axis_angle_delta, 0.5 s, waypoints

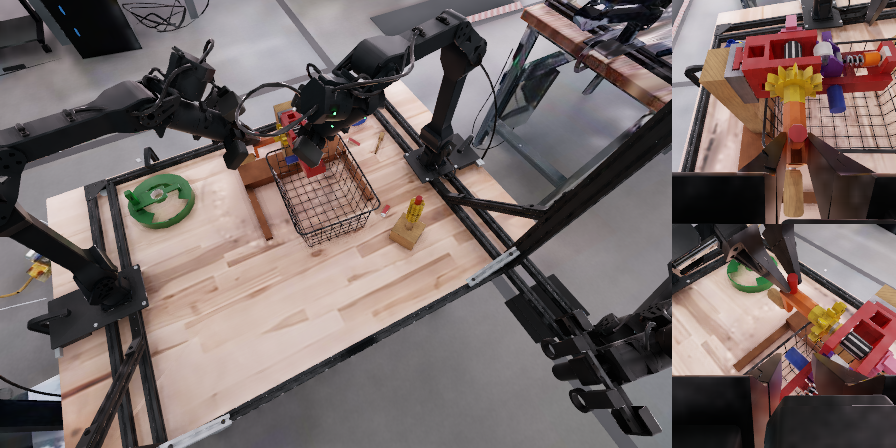R 33 -59 272, 51 48 -72, 71 -71 2, 20. L 109 25 244, 5 -71 -70, -99 5 -12, 12. Camera -445 102 774, 44 -23 -87, -46 -89 1

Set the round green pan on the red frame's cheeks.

right position: 0.0 0.0 0.0; rotation: 0.30 -0.74 -0.60 0.1; gripper: 1.9
left position: 0.1 0.0 -0.2; rotation: 0.71 -0.22 0.67 0.4; gripper: 2.1
